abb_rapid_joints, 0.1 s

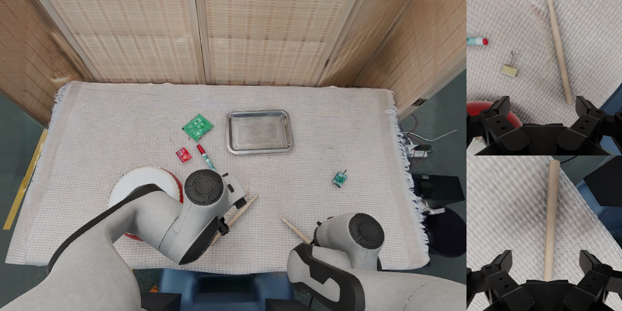R joints -11 -5 5 -176 1 171 76, 289 -283 57, 2 -1 -100, -79 61 -2, 85. L joints -3 -8 -31 -156 -5 150 -19, 342 41 134, 2 2 -100, -81 -58 -3, 85. Camera 219 -14 889, 38 1 -92, 5 -100 2
T_ROB_R: MoveAbsJ [-10.9,-5.2,4.7,-175.7,1.4,171.4,75.5], vmax, fine, tool0;
T_ROB_R: g_MoveTo 84.9;
T_ROB_L: MoveAbsJ [-2.7,-8.1,-30.8,-156.3,-5.2,150.2,-18.9], vmax, fine, tool0;
T_ROB_L: g_MoveTo 85.0;

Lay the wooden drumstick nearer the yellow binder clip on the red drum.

T_ROB_R: MoveAbsJ [-11.3,3.5,4.0,-174.7,-1.0,178.2,78.8], vmax, fine, tool0;
T_ROB_L: MoveAbsJ [-1.9,5.3,-32.5,-151.6,6.9,156.1,-36.9], vmax, fine, tool0;
